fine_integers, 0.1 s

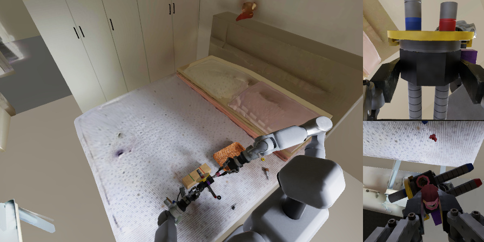R 346 41 499, 27 68 -68, -95 7 -31, 21. L 362 126 463, 3 -92 39, -53 32 79, 64. Camera 41 520 1495, 56 -40 -73, -58 -81 0
34637,4080,49871,-17110,16149,3742,2057,36189,12587,46293,11409,-3008,5073,6410

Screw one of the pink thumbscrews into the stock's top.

34358,3947,49628,-17174,16610,3680,148,35991,12269,46274,11449,-3129,4983,4450
